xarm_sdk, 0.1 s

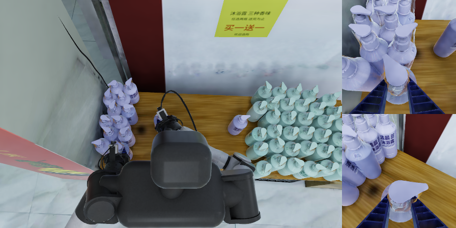R 404 51 189, 65 42 -63, 54 -84 0, 34. L 236 259 190, 78 0 -63, 0 -100 0, 33. Camera -40 3 1474, 34 -1 -94, -1 -100 0
right.set_servo_cartesian([404.4, 51.1, 189.4, 179.6, -50.7, 33.1])
right.set_gripper_position(281)
left.set_servo_cartesian([236.2, 259.5, 190.3, -179.7, -51.0, -0.5])
left.set_gripper_position(275)

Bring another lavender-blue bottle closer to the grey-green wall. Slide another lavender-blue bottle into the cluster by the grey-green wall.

right.set_servo_cartesian([406.9, 59.6, 194.2, 179.6, -51.8, 34.2])
right.set_gripper_position(0)
left.set_servo_cartesian([241.7, 262.0, 195.2, -179.9, -52.0, -0.5])
left.set_gripper_position(0)
